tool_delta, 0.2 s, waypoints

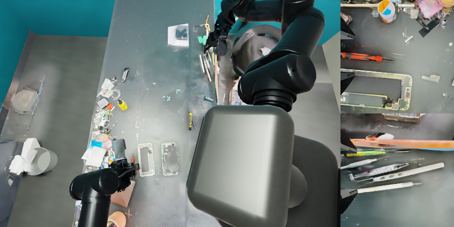R 237 826 634, -9 100 -1, -100 -9 -1, 54. L -188 818 -18, -5 99 9, 98 3 22, 50. Camera 897, 0 96 29, 100 0 0

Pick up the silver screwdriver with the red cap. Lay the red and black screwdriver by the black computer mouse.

R494494503503500495499 L503501506500496503499
